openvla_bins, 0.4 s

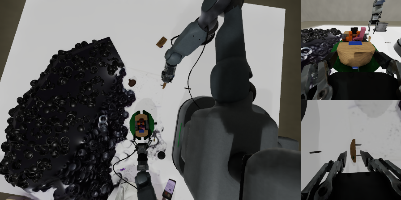R 121 -147 1121, -5 36 93, -97 -22 3, 43. L -59 218 1002, -5 -93 37, 100 -5 1, 91. Camera 1187, 0 -12 -99

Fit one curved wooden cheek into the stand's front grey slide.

128 130 134 128 128 128 81 128 128 128 128 128 128 230
